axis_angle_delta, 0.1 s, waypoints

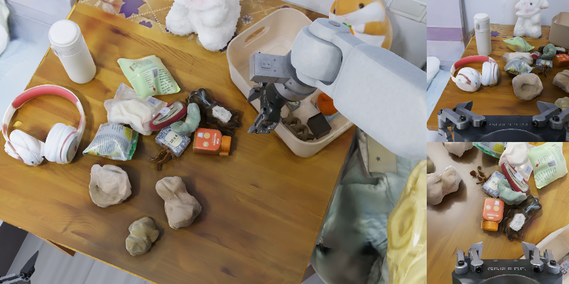R 586 -67 141, 5 33 -94, 100 6 7, 63. L 302 347 188, 79 -20 -58, -24 -97 0, 102. Camera 148 -17 1156, 35 2 -94, 5 -100 0

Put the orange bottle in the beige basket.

right position: -1.8 5.4 -4.0; rotation: 0.66 0.35 -0.67 7.8; gripper: 6.5
